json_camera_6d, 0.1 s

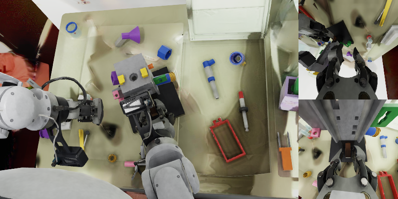R 6 23 844, -16 -59 79, 93 -37 -9, 27. L -135 29 787, 50 6 87, -87 5 49, 27. Camera 847, -23 -33 -92
{"right": {"position": [0.006, 0.023, 0.844], "rotation": [-0.345, -0.721, -0.601, 0.925, -0.368, -0.090], "gripper": 0.027}, "left": {"position": [-0.135, 0.029, 0.787], "rotation": [0.015, 0.997, -0.080, -0.868, 0.052, 0.494], "gripper": 0.027}}

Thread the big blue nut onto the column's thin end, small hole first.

{"right": {"position": [0.009, 0.034, 0.832], "rotation": [-0.345, -0.723, -0.598, 0.926, -0.368, -0.090], "gripper": 0.027}, "left": {"position": [-0.135, 0.030, 0.786], "rotation": [0.015, 0.997, -0.079, -0.868, 0.052, 0.494], "gripper": 0.027}}
